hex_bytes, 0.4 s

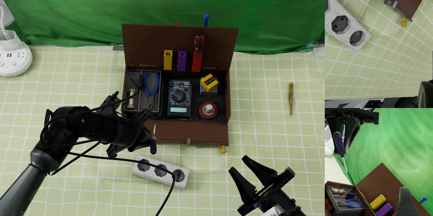R 165 723 196, -67 -11 74, 59 -68 44, 33. L -27 784 281, 67 74 9, 63 -63 46, 11. Camera 1027, 0 91 42, 100 0 0

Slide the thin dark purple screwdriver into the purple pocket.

90C6E682091B8FD830AAE5CB8C483473172B72FFFF
